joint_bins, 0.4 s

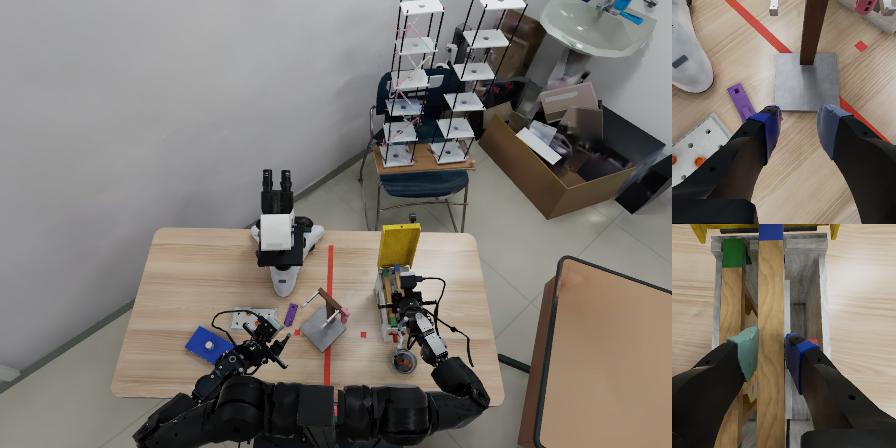R joints 18 52 -35 95 55 -20 -29, 373 -215 168, 70 7 -71, 11 -99 1, 16. L joints 26 -60 10 123 -40 -4 16, 232 122 195, 61 -54 -57, -66 -75 -1, 24. Camera -104 -26 1325, 52 1 -85, 3 -100 1

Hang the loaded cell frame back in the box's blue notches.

126 127 128 125 128 129 131 0 128 128 128 128 128 128 128 62
